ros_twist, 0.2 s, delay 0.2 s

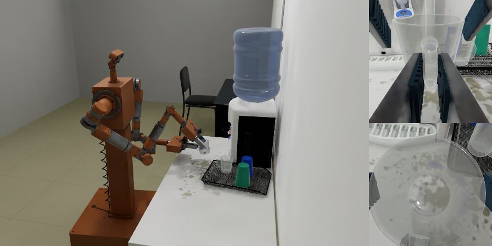R 553 -76 121, 70 -4 -72, -2 -100 4, 87. L 506 -66 93, 97 -22 2, -22 -97 0, 10. Base. Camera 641 -1914 922, -10 93 -34, 99 11 0

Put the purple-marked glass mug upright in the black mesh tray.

right_twist: {linear: {x: 0.000, y: 0.000, z: 0.000}, angular: {x: 0.00, y: 0.00, z: 0.00}}
right_gripper: {position: 0.068}
left_twist: {linear: {x: 0.000, y: 0.000, z: 0.000}, angular: {x: 0.00, y: 0.00, z: 0.00}}
left_gripper: {position: 0.000}
cmd_vel: {linear: {x: 0.000, y: 0.000}, angular: {z: 0.00}}
